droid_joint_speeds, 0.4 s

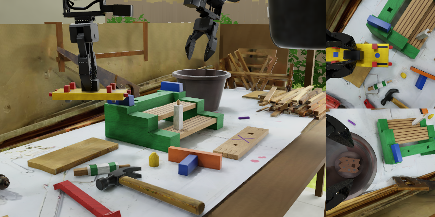R joints -77 -63 83 -96 -26 39 61, 492 -295 198, 8 33 -94, 97 -24 0, 81. L joints -97 50 -113 -79 -3 -27 -69, 486 274 181, -5 -2 -100, -53 85 1, 24. Camera -233 945 351, 56 -79 -23, -81 -58 0

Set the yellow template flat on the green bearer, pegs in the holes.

[0.00, 0.00, 0.00, 0.00, 0.00, 0.00, 0.00, 0.11, -0.06, -0.08, 0.08, -0.46, 0.25, 0.99, -0.14, 0.91]
